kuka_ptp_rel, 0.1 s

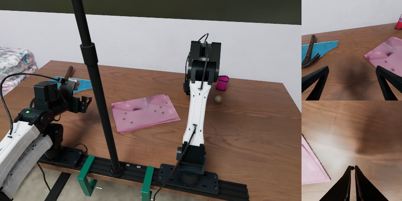R joints 0 128 99 -62 -1 -13, 420 -252 47, -2 0 -100, 23 -97 -1, 9. L joints 0 1 7 -27 5 6, 219 236 152, 93 -9 -35, -12 -99 -8, 91. Camera -356 -195 655, 76 16 -63, 20 -98 0

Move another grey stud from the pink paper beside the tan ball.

R: PTP_REL {A1 -3.45, A2 3.22, A3 5.29, A4 -2.13, A5 0.12, A6 -3.52}
R: GRIP(6.8)
